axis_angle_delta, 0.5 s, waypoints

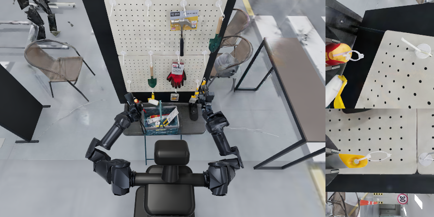R 629 -245 497, 100 3 1, 3 -100 -1, 23. L 584 218 340, 78 3 -63, 27 -92 28, 32. Camera -163 44 1515, 52 -1 -86, 1 -100 2

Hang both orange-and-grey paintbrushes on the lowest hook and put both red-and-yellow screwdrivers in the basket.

right position: 0.9 -0.8 -19.0; rotation: -0.29 0.96 0.00 1.1; gripper: 0.7
left position: 0.0 -7.6 -15.3; rotation: -0.80 0.21 0.56 27.2; gripper: 1.6
